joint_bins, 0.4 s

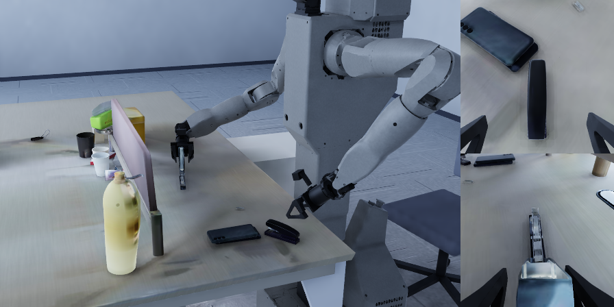R joints 5 -49 7 73 -33 18 77, 461 -403 69, 26 91 -31, 96 -28 -2, 52. L joints -18 100 -46 -126 48 -12 -1, 271 303 120, 42 -60 -68, -82 -57 0, 89. Camera 1019 1694 887, -33 -88 -34, -94 35 0

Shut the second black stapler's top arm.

128 128 129 127 128 127 128 66 128 128 128 128 128 128 128 255
